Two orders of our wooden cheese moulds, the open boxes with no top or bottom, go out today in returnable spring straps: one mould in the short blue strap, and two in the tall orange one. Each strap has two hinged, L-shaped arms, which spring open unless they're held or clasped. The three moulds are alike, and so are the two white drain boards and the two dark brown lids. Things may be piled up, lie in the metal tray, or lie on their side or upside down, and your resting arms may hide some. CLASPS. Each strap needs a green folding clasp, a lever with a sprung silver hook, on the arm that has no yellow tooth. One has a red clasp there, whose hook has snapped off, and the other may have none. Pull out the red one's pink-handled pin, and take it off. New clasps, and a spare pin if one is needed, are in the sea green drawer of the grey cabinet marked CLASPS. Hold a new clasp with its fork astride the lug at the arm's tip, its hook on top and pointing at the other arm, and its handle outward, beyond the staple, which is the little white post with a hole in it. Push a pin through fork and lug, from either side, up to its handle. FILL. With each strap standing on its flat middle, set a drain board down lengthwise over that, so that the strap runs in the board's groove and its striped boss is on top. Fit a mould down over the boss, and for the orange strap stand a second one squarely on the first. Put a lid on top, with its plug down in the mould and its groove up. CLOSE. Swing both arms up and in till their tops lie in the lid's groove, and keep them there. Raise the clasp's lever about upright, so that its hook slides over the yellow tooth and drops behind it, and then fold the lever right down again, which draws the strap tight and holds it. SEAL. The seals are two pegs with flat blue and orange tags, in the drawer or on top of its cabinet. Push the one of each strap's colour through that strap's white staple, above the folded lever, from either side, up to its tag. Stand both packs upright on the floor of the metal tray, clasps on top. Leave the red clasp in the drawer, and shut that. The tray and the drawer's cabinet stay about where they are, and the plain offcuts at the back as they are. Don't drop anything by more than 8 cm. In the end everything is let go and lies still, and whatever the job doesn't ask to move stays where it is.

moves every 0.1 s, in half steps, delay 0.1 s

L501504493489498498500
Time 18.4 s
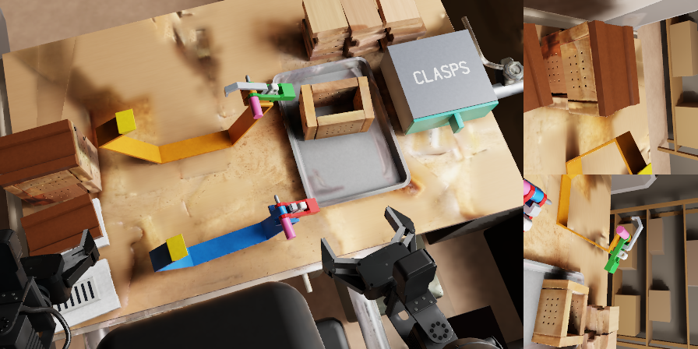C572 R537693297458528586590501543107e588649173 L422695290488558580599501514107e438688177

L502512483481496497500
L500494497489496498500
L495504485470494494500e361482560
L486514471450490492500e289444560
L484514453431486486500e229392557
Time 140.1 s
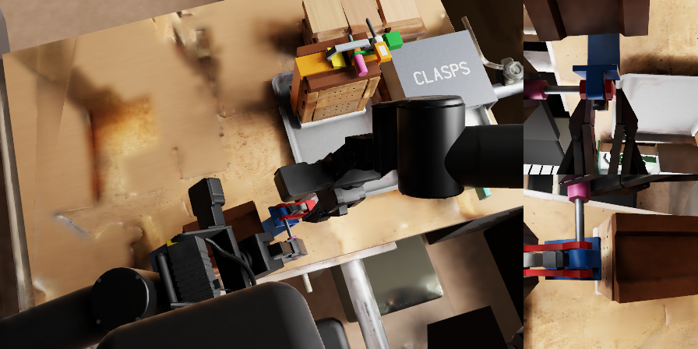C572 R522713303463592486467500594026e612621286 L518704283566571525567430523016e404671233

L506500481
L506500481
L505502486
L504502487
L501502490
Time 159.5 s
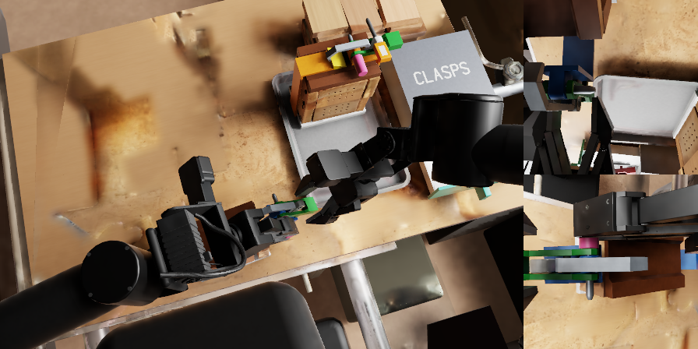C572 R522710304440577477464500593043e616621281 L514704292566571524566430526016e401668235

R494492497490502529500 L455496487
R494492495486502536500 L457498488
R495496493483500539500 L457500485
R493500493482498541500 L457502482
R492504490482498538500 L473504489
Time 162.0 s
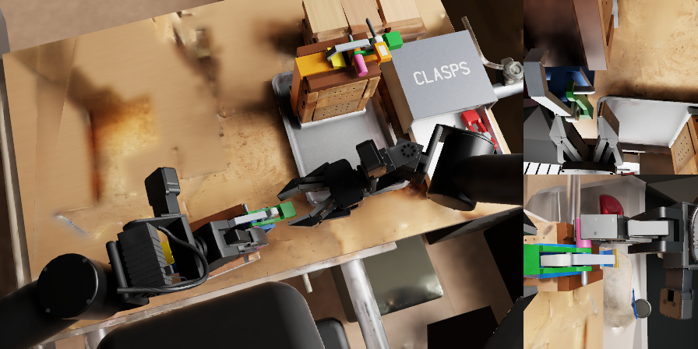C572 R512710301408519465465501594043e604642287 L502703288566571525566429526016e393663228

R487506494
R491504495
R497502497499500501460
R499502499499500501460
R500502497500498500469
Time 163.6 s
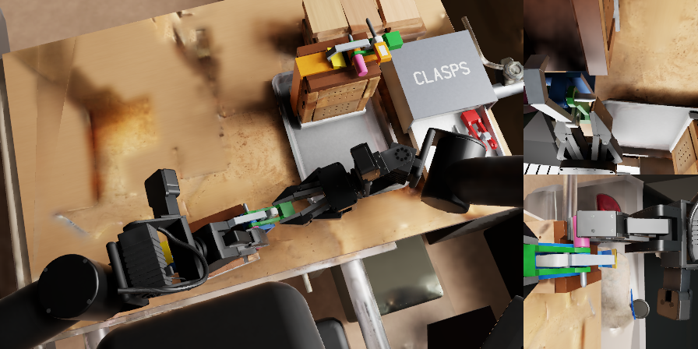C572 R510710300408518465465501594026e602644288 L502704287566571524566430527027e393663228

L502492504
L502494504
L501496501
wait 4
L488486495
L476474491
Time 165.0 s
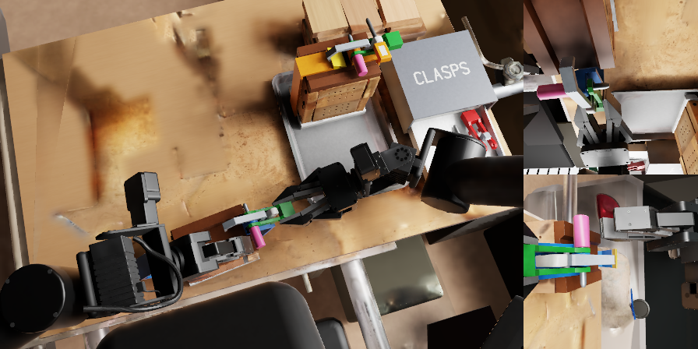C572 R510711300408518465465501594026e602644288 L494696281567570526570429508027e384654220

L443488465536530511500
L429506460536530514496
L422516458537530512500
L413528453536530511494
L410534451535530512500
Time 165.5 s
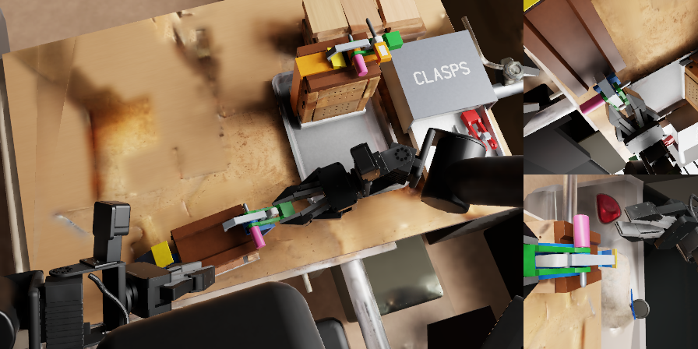C572 R510711300408518465465501594026e602644288 L478696271570565530571441462023e376639205

L408536449533530514495
L410536448533530511500
L416540459533530511500
L421544468532530513500
L435548495532528513500
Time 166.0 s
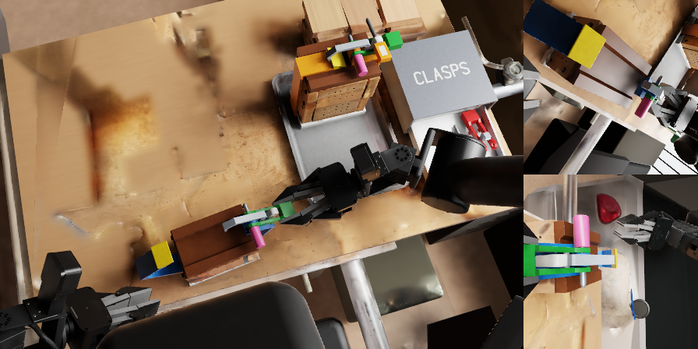C572 R510711300408518465465501594026e602644288 L457704262573561531558469425018e373626190

L444552514532526513500
L462552539529526510500
L473554557527526509500
L486542557524518506500
L491530549517512505500
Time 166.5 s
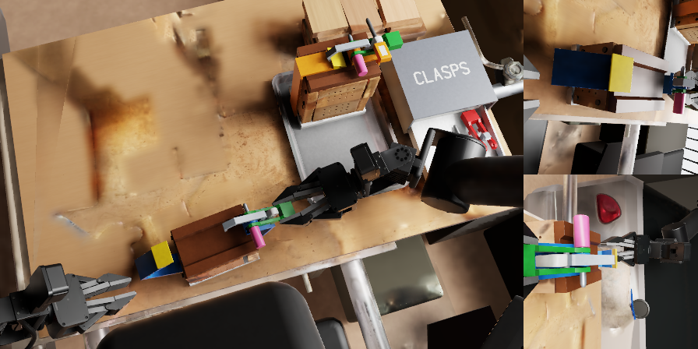C572 R510710300408518465465501594026e602644288 L447716272574560530541496409018e374631192

L497516524509508502500
L498504511
hold
hold
hold
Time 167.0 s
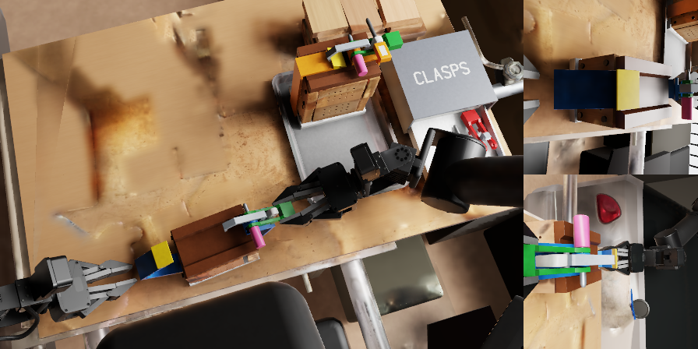C572 R510710300408518465465501594026e602644288 L447718275574560530538500407018e374637197

hold
L523500507
L547498516
L558486520
L546480518
L538480515
L524486509
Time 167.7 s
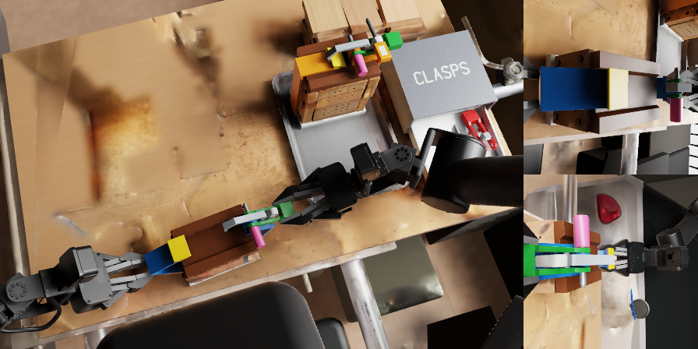C572 R510710300408518465465501594026e602644288 L457716279574560530538500407018e375640199

L520490508
L520494508
L523494507
L519494506
L517494505
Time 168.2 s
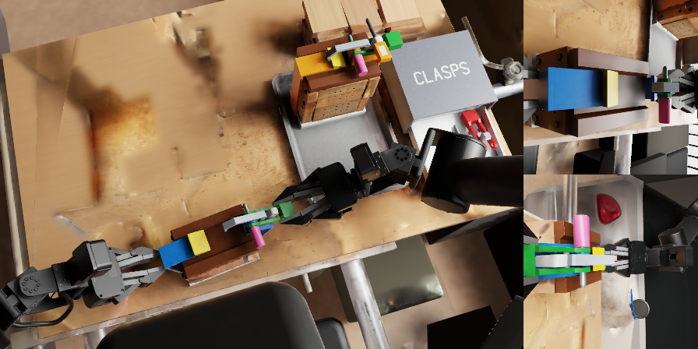C572 R510710300408518465465501594026e602644288 L461715280574560530537500407018e376642202

L517494505
L519494506
L516494506
L511494502
L507494501
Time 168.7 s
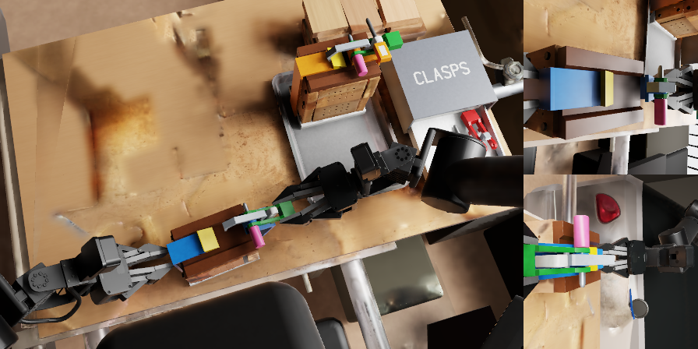C572 R510710300408517465465501594026e603643288 L463715281574561530538500407018e376643203

L507494501
L508494500
L508494500
L506496500
L506496500
L506496500
L506496500
L506496500
L506496500
L506496500
L506496500
R493496496505500486490 L506496500
R485492492511498473490 L506496500
R481488491514498467490 L506496500
R484488491514498467490 L506496500
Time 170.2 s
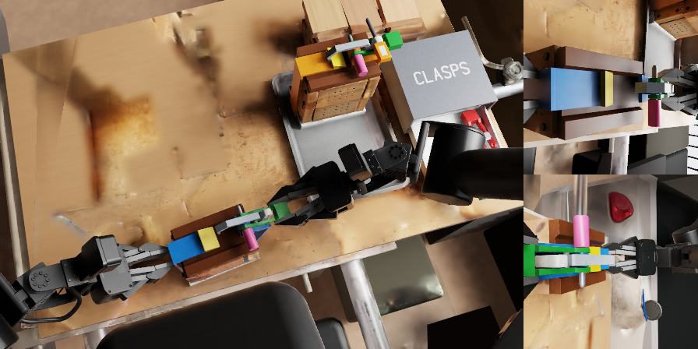C572 R507709299412533467465501594026e606636288 L463715281574560530538500407018e376643203

R484490491513498471490 L506498500
R485492489512498475490 L504498498
R487492491509498481490
R490494493506500487490
R487496494504500493490
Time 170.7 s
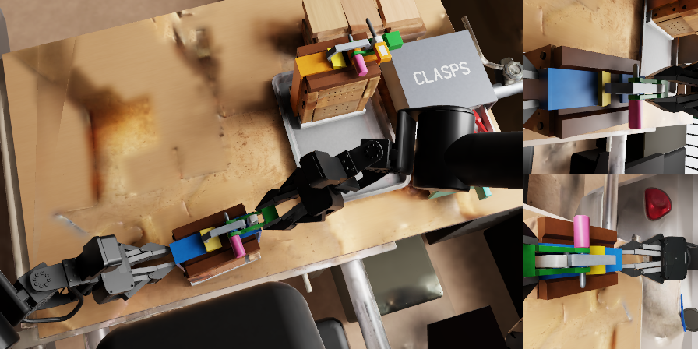C572 R503707297421553470464500593026e609627288 L464714281574560530537500407018e376643203

R485496492503500494490
R484496494503498494490
R485496492503498494490
R488496492e500506500
R491496492e503508497 L504500498
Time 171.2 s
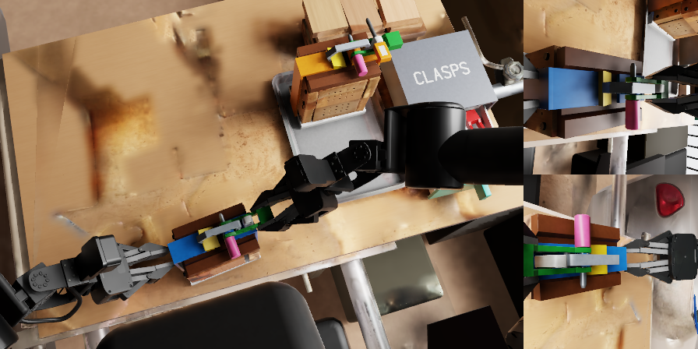C572 R502707297424559472464499593026e608625289 L463714282574560530538500407018e376643203

R492496490 L506498500
R494496492 L506498500
R494496492 L506498500
R494496492 L506498500
R494496492 L506498500
R494496492 L506498500
R494496492 L506498500
R494496492 L506498500
R494496492 L506498500
R494496492 L506498500
R494496492 L506498500
R494498495 L506498500
R496498496500500500490 L506498500
R497492497506500487490 L506498500
R497484497511500473490 L507498498
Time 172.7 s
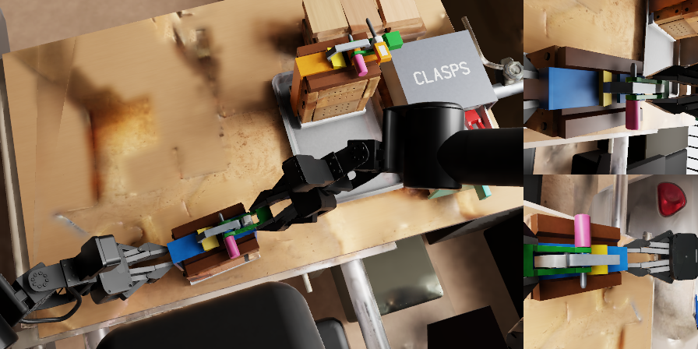C572 R502707297427562473465500594026e608624289 L463714282574560530538500408018e376643203

R497474497513498468490 L506498500
R493470499514496470490
R490470499517496469490
R487470496517498469490
R486468495517496469490
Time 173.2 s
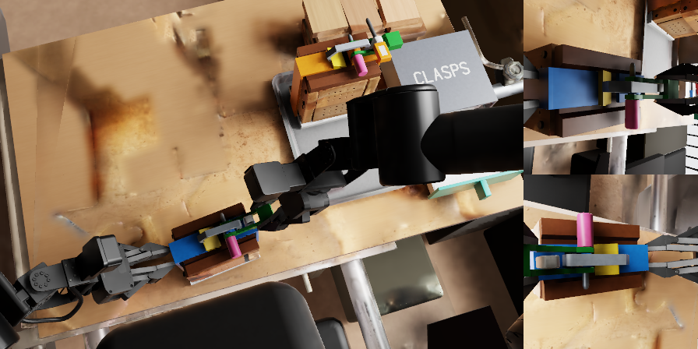C572 R503704297450585482466500594026e601614294 L464714282574560530538500407018e376643203

R483468495515496468490e433464541
R480468495514496470490e420468541
R477470495516496471490
R476472494516494471490
R473472494514494470490
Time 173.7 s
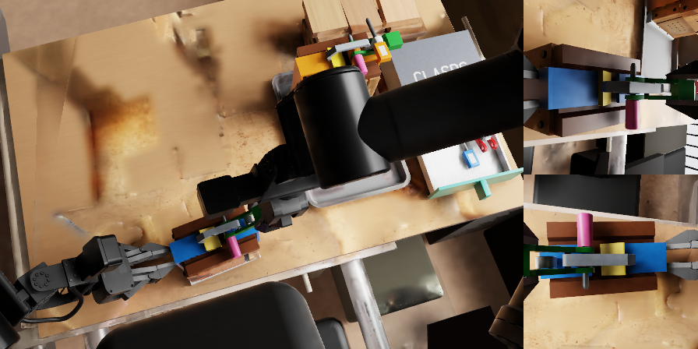C572 R502698297480598493465499594026e581605303 L464714282574560530538500407018e376643203

R471472493514496470490
R469474493516496471490
R466476493514496472490
R464480492513498471490
R467484492512498475490
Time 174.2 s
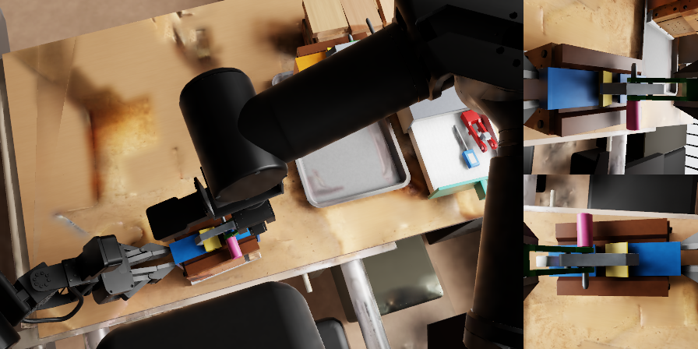C572 R499693295511599505464499593026e552596306 L464714281574560530537500407018e376643203

R469488493510498483490e404452466
R471488493509500484490e413454462
R474490496507500490490
R479496497
R483498498
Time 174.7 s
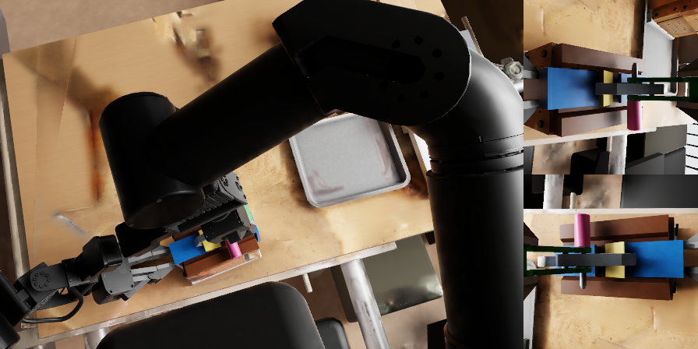C572 R496692294526596512463498593026e534589300 L464714281574560530537500407018e376643203

R484498497
R484498497
R484498497
R484498497
R484498497
R484498497
R483498498
R483498498
R484498497
R484498497
R484498497
R492506500494498522490
R500512506486500536490
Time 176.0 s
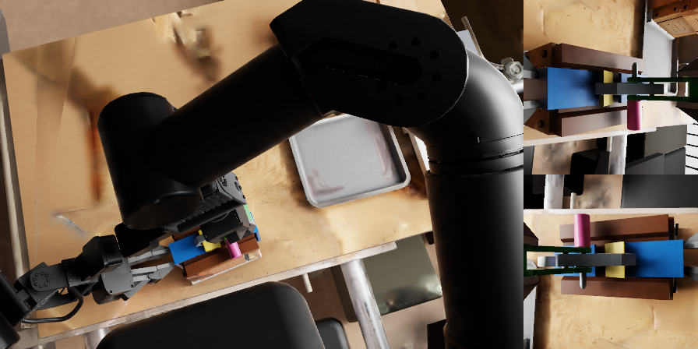C572 R497693295519598510462498592026e543592302 L464714282574560530538500407018e376643203

R506514503481502542490
R504512501482500543490
R503512500484500542490
R504512498482502541490
R501512499482502541490
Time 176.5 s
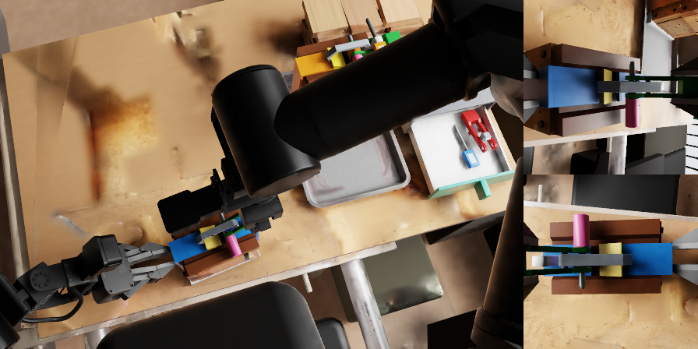C572 R500696297488599497463498593026e571600305 L464714282574560530538500407018e376643203

R501514499484502542490
R501514499484502542490
R500514497482502541490
R498514496482500541490
R498514496482500541490
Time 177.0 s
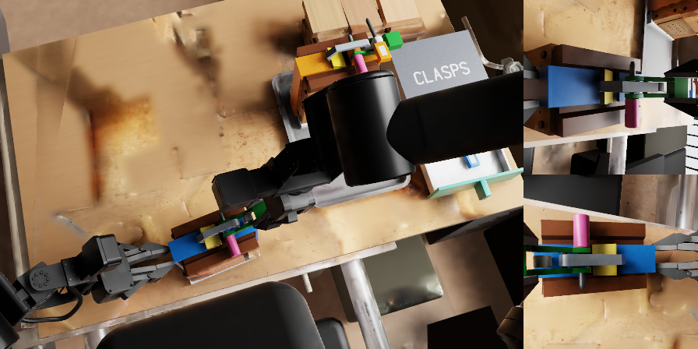C572 R501701298453586483463498593026e598612296 L464714282574560530538500407018e376643203

R498516496485502538490
R498514496486502533490
R497510494487500526490
R496508496490500520490
R496508496491500522490
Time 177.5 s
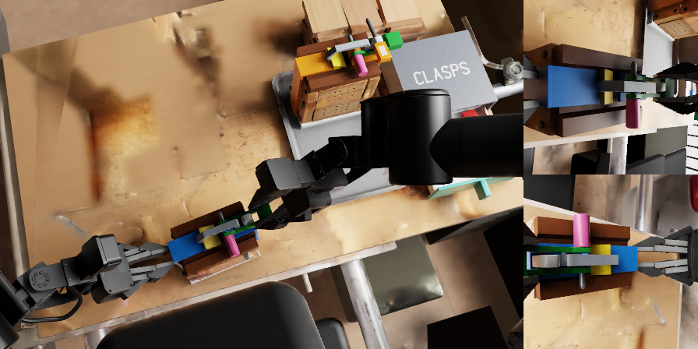C572 R501705298434571475464499593026e608621289 L464714282574560530538500407018e376643203

R496510496491500522490e511534485
R495508493491500522490e508532488
R495504493495500512490
R500504494 L503500497
R498504496497500500519 L503500497500500500532
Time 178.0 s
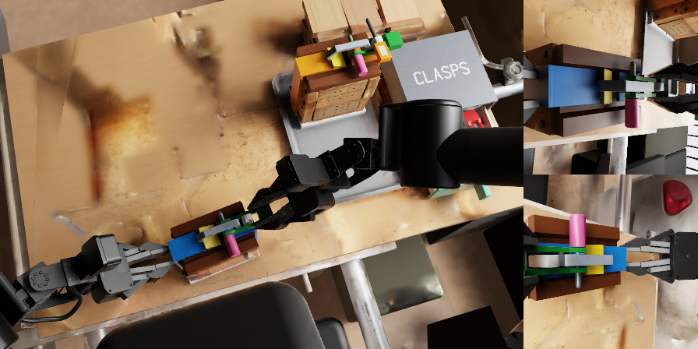C572 R501706298426562473464499593026e609626287 L463714282574560530538500407018e376643203

R498504496497500500519 L503500497500500500532
R498502496500500500516 L503500497500500500523
R500498500500500500505 L494506500499498501506
L494506500
L494504500
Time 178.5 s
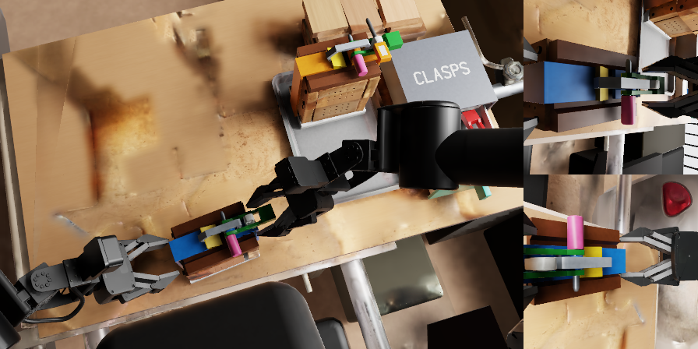C572 R501706297427562472464500593043e609626288 L465714281575559530537500407050e376643203

L494502500
L497502500
hold
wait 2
R519486506
R536472514
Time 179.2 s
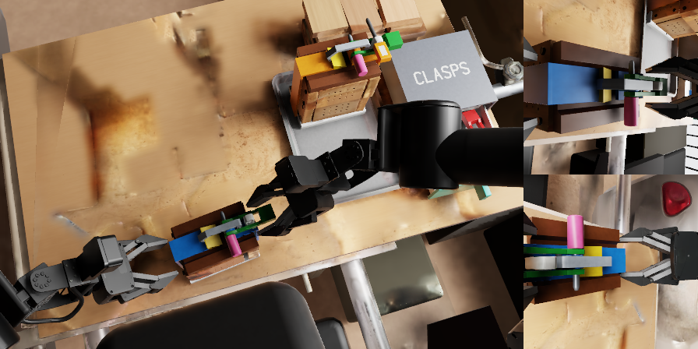C572 R502705297427562472464500593044e611625286 L464714281574560530538500407050e376644203

R549478520500512494500 L506500508505502488500
R556490521497520489500 L513500515512502475500
R575500522491530483500 L509506508508502483483
R589504527489540479500 L503508497500500494483
R599506531489544476500 L501500499500500500488
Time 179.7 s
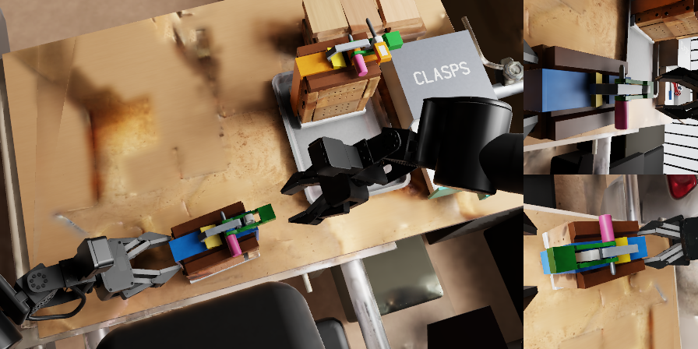C572 R522704304431571485490511599044e621622272 L466714283580550532537500407036e377646204

R603506532489546474500
R605506536489548474500
R605504536490548475500
R605504536489546474495
R606504535489546474495
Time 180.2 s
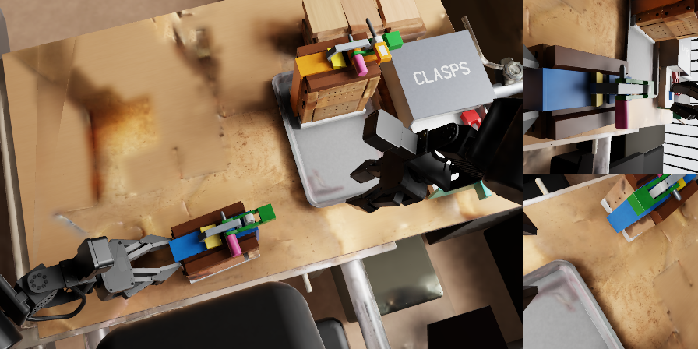C572 R548707311446584500531519593042e628621259 L466714283580550533537500407036e377646204

R608504539490546472495
R609506537490548472500e503484494
R608506539489548474500e499484504
R612514529487546472500
R609512532487546472500
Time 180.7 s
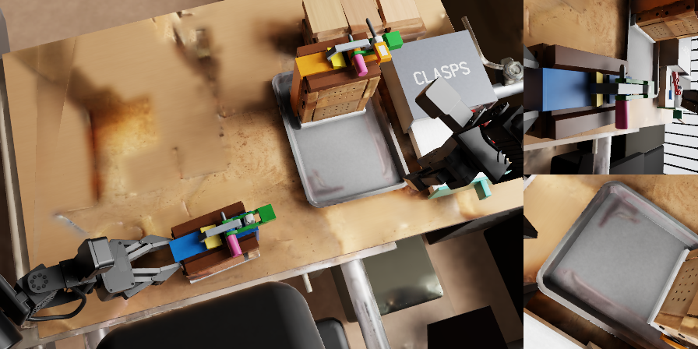C572 R576709319471595509572515568038e629619257 L466714283580550532537500407036e377646204

R606508535487546472500
R602506536489544474500
R595506532489540476500
R573510526492532482500
R555514520494524486500
